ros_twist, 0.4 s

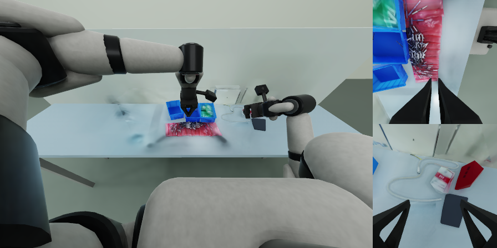R 511 -296 108, 74 -10 -66, 3 -98 18, 89. L 434 54 150, 0 0 -100, -100 -4 0, 11. Base. Camera 66 60 460, 70 1 -72, 1 -100 0

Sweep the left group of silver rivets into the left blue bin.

right_twist: {linear: {x: 0.000, y: 0.000, z: 0.000}, angular: {x: 0.00, y: 0.00, z: 0.00}}
right_gripper: {position: 0.089}
left_twist: {linear: {x: 0.000, y: 0.000, z: 0.000}, angular: {x: 0.00, y: 0.00, z: 0.00}}
left_gripper: {position: 0.012}
cmd_vel: {linear: {x: 0.048, y: -0.003}, angular: {z: 0.000}}
